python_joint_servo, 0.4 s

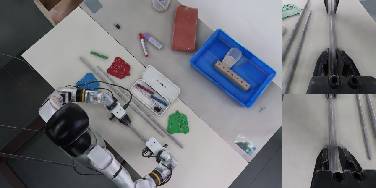R joints -1 -70 19 19 22 -27 72, 179 -238 12, 4 62 -79, 100 -8 -1, 19. L joints -29 24 -51 -1 -11 16 -42, 189 -86 9, -6 -87 -49, -100 7 0, 16. Camera 65 -269 1431, 19 16 -97, 65 -76 1
right.servo_j([-0.025, -1.220, 0.330, 0.329, 0.386, -0.469, 1.251])
right.gripper.move(0.019)
left.servo_j([-0.498, 0.426, -0.897, -0.010, -0.189, 0.287, -0.739])
left.gripper.move(0.016)

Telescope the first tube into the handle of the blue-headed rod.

right.servo_j([-0.028, -1.220, 0.330, 0.330, 0.386, -0.465, 1.254])
right.gripper.move(0.004)
left.servo_j([-0.496, 0.434, -0.894, -0.036, -0.192, 0.318, -0.745])
left.gripper.move(0.000)
